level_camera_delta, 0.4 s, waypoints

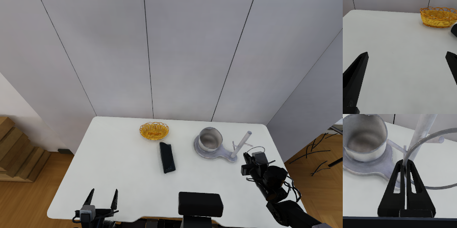R 360 640 337, -8 28 96, 97 -19 13, 6. L -256 711 194, 1 4 100, 100 -5 -1, 97. Camera 831, 2 74 67, 100 -3 0

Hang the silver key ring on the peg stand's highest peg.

R491518528498500500494
